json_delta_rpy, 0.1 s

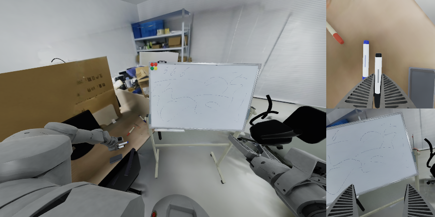R 363 -245 279, 94 3 -33, -7 -95 -30, 119. L 477 637 -136, 32 20 -93, -79 -48 -38, 14. Base. Head 12 36. Camera 48 37 675, 79 20 -58, 19 -98 -8

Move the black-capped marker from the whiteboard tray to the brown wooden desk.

{"left": {"position": {"x": 0.5, "y": 0.1, "z": -1.7}, "grip": 0.07}}
